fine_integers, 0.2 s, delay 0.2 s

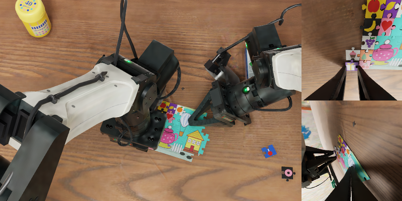R 330 -21 12, -20 80 -57, 11 -56 -82, 0. L 281 87 16, -3 2 -100, -26 -97 -1, 21. Camera 5 1 850, 39 7 -92, 6 -100 -5
32973,-2101,1180,-21657,-2287,1528,0,28138,8696,1578,-31017,4099,444,2117

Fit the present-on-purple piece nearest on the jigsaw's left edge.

32175,-3374,-1395,-22717,-2030,1906,0,28297,8547,1987,-31094,4092,247,1544
